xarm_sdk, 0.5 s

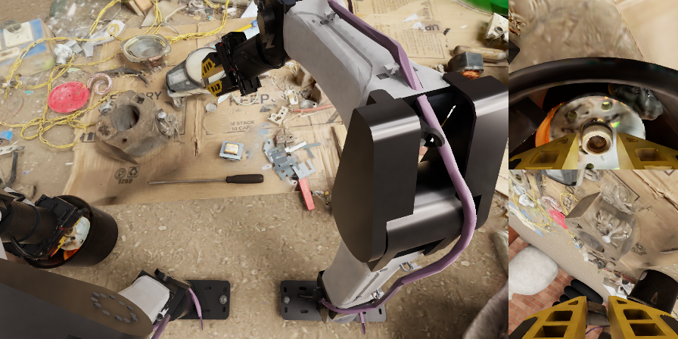R 383 84 193, 10 79 -60, -74 -35 -58, 15. L 123 371 73, 9 19 -98, 91 -42 0, 25. Camera 38 -9 573, 39 2 -92, 1 -100 -2
right.set_servo_cartesian([383.3, 84.4, 193.0, -136.0, 33.6, -36.8])
right.set_gripper_position(131)
left.set_servo_cartesian([123.0, 370.6, 72.8, 179.9, -12.0, 65.3])
left.set_gripper_position(224)

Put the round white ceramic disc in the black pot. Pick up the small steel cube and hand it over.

right.set_servo_cartesian([383.4, 84.1, 193.0, -136.0, 33.6, -36.8])
right.set_gripper_position(77)
left.set_servo_cartesian([131.4, 367.5, 136.1, 177.6, -9.4, 65.9])
left.set_gripper_position(290)
